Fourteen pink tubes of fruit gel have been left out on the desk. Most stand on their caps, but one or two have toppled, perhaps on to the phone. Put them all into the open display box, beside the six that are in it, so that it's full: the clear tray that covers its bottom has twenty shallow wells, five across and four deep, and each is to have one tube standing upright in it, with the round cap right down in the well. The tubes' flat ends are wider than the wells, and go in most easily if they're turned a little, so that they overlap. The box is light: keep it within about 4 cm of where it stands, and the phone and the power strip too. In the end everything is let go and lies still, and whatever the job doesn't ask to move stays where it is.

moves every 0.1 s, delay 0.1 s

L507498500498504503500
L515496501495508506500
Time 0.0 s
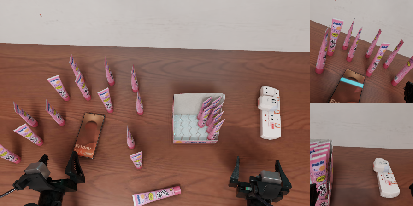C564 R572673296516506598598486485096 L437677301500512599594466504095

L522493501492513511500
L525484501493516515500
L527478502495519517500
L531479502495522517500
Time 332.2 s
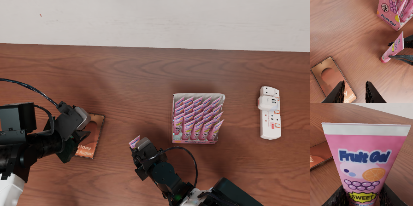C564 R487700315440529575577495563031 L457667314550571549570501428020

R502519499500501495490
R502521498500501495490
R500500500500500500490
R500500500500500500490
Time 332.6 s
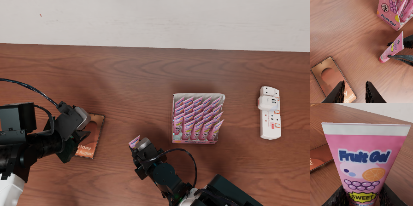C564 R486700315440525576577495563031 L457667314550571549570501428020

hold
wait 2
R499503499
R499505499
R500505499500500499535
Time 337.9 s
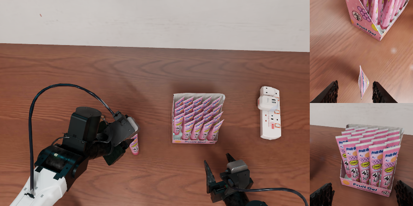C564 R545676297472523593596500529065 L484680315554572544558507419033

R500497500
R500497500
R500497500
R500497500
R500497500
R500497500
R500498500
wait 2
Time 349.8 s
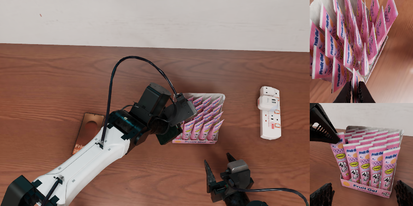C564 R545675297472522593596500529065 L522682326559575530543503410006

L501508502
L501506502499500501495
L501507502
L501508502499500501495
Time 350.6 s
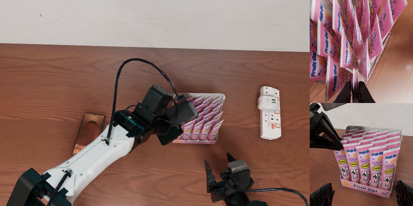C564 R545675297472522593596500529065 L522687326558577528543501410006

L500508501
L500510500498500502495
L500512500497500502495
L500515500497500502495
L500500500500500500495
hold
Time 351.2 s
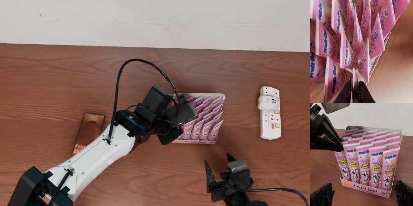C564 R545675297472522593596500529065 L523688326558577528543501410006

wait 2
L500501500500500500515
L500501500500500500515
L500501500500500500511
hold
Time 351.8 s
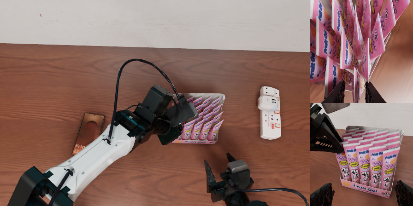C564 R545675297472522593596500529065 L523688326558577528543501410020

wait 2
L496494498
L492487496
L487476494
L483463494501499499500
L480446494505496495500
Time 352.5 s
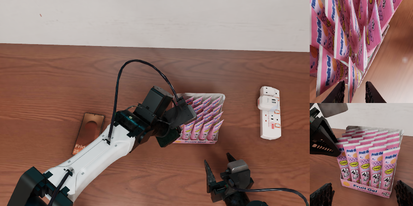C564 R545675297472522593596500529065 L520689324555580525543499410020

L475435497509493492500
L466444494509491492500
L458463489505490493500
L456481488503490495500
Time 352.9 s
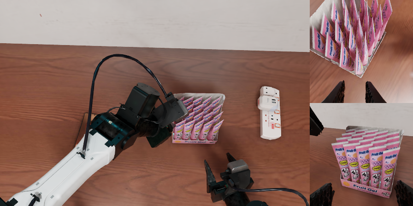C564 R545675297472522593596500529065 L513674321558574533548502412020

L461486491502492495500
L469484492503494495500
L476482494503495495500
L481483494503496495500
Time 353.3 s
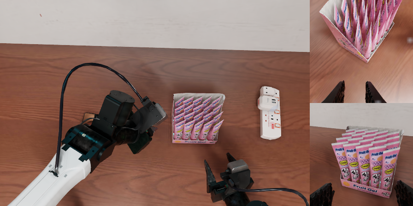C564 R545675297472522593596500529065 L501673319556573539555501417020

L484485495503497495500
L487487496503498496500
L489487496503499496500
L489487496503499496500
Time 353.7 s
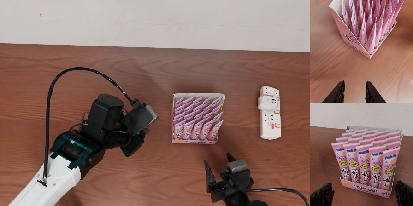C564 R545675297472522593596500529065 L497671317556571542558501419020

L489486497503499496500
L489486497503498496500
L490486497503499496500
L492488497503499497500
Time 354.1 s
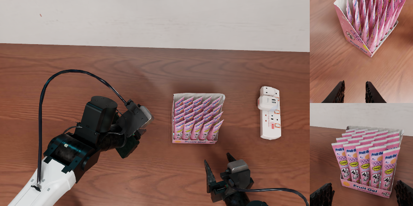C564 R545675297472522593596500529065 L494671317557570543560501420020

L495488498503500497500
L497489498502500497500
L497489499502500497500
L497489499502500497500
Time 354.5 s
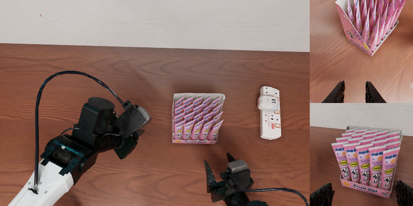C564 R545675297472522593596500529065 L493671316557570543560501420020

L497489499502500498500
L497489500503500498500
L497489500503500498500
L497489500502500498500
L497489500502500498500
L497489500502500498500
L497489500502500498500
L497489500502500498500
L497489500502500498500
L497489500502500498500
L497489499502500498500
L499490499502500498500
L500493500
L500496500
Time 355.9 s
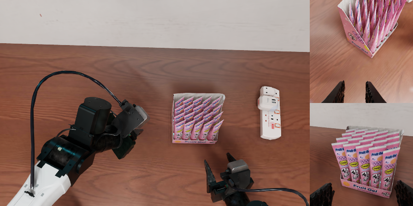C564 R545675297472522593596500529065 L492669316558569545561501420020

L500497500
L500496500
L500496500
L500496500
L500496500
L500496500
L500497501
L500497501
L500498501
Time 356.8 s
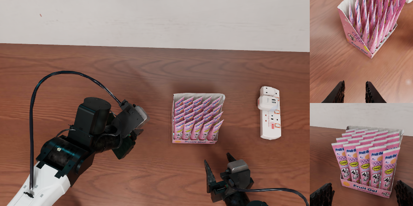C564 R545675297472522593596500529065 L492668316558568545560501420020

L500498501
L500498501
L499498501
L500498501
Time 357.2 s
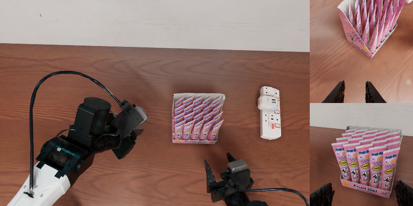C564 R545675297472522593596500529065 L492668316558568545560501420020

L500498501
hold
hold
hold
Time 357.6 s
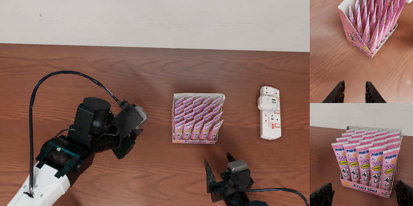C564 R545675297472522593596500529065 L492668316558568545561501420020

hold
hold
hold
hold
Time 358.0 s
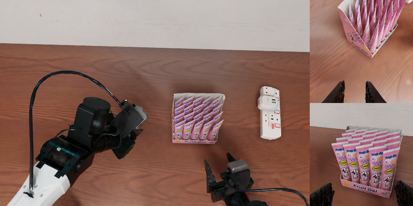C564 R545675297472522593596500529065 L492668316558568545561501420020

done
